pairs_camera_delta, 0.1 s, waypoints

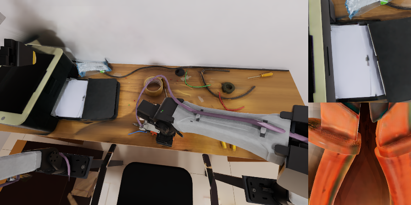R 56 134 540, 7 43 90, 25 -88 41, 58. L -397 -130 355, 10 -6 99, 99 11 -9, 94. Camera 559, -6 -43 -90

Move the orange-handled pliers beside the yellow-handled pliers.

R: position x=-2 y=-19 z=-41 rotation rx=-0.2 ry=+0.0 rz=+1.2 grip=-41 | L: position x=+0 y=+0 z=+0 grip=+1
